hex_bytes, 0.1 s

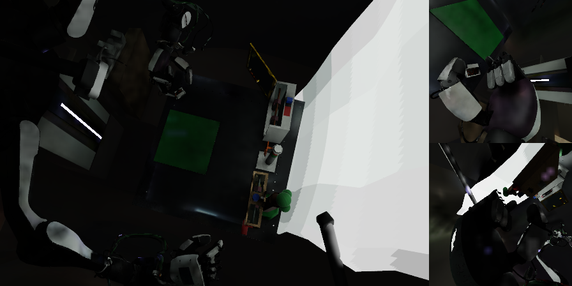R -7 978 -21, 55 35 75, -72 65 23, 26, tips 19 98 73, 20 47 77, 16 74 8, 35 72 0, 51 73 -14. L -125 1085 494, 46 76 -47, -77 7 -64, 51, tips 32 -108 71, 30 -30 73, 21 -72 11, 36 -69 -3, 50 -67 -14. Camera 1162, 0 97 26, 100 0 0

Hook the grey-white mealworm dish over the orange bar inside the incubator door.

800800800800800800A8680080080080080080080080080080080080080080080079180F7F17CA7CA82762E800800800800800800800800800800800800800800800
